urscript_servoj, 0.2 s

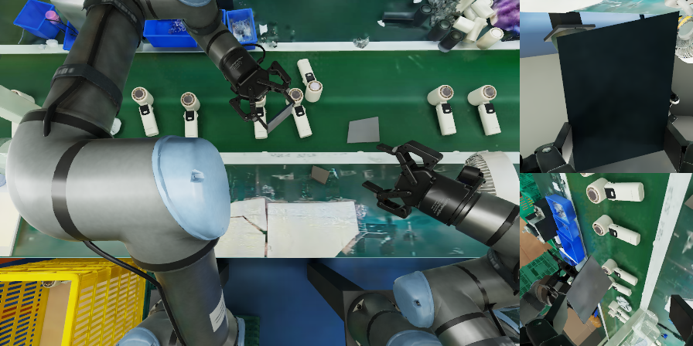R joints -78 -71 -151 6 119 103, 392 -196 268, 59 63 -51, -69 6 -72, 87. L joints -88 -135 -56 -156 52 5, 510 -4 261, -75 -64 -16, 60 -76 24, 76. Camera 263 38 739, 23 1 -97, 0 -100 -1
servoj([-1.3671, -1.2459, -2.6306, 0.1130, 2.0820, 1.7997]) # right
rq_move(1) # right
servoj([-1.5446, -2.3618, -0.9850, -2.7285, 0.9078, 0.0932]) # left
rq_move(35) # left

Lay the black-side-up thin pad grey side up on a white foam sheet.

servoj([-1.3690, -1.4707, -2.6716, 0.5654, 2.2362, 2.0404]) # right
rq_move(0) # right
servoj([-1.5485, -2.2632, -1.2503, -2.8378, 0.7599, 0.5347]) # left
rq_move(152) # left
